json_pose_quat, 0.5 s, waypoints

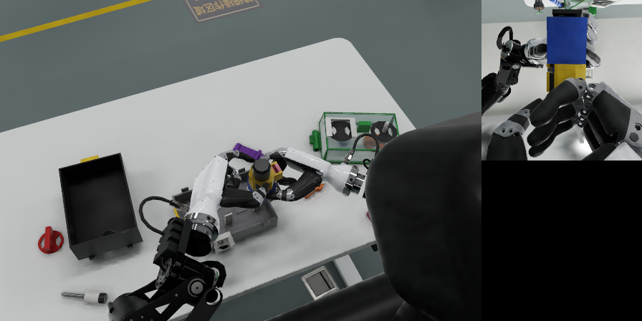R 384 -47 200, -9 96 25, 98 5 17, 40, tips -68 109 188, -75 172 205, -73 119 151, -92 124 140, -112 129 130. L 377 -31 261, 5 -99 -13, 100 4 5, 48, tips 48 106 185, 51 189 195, 53 126 143, 74 131 135, 94 134 126. Camera -26 173 968, 51 -22 -83, -39 -92 0
{"right": {"position": [0.384, -0.047, 0.200], "rotation": [0.537, -0.372, -0.489, -0.578], "gripper": 0.040, "thumb": [-0.068, 0.109, 0.188], "index": [-0.075, 0.172, 0.205], "middle": [-0.073, 0.119, 0.151], "ring": [-0.092, 0.124, 0.140], "little": [-0.112, 0.129, 0.130]}, "left": {"position": [0.377, -0.031, 0.261], "rotation": [0.489, 0.532, 0.531, -0.442], "gripper": 0.048, "thumb": [0.048, 0.106, 0.185], "index": [0.051, 0.189, 0.195], "middle": [0.053, 0.126, 0.143], "ring": [0.074, 0.131, 0.135], "little": [0.094, 0.134, 0.126]}}

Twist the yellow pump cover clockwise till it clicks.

{"right": {"gripper": 0.000}, "left": {"position": [0.378, -0.041, 0.260], "rotation": [0.492, 0.533, 0.525, -0.445], "gripper": 0.009, "thumb": [0.049, 0.113, 0.185], "index": [0.052, 0.179, 0.195]}}
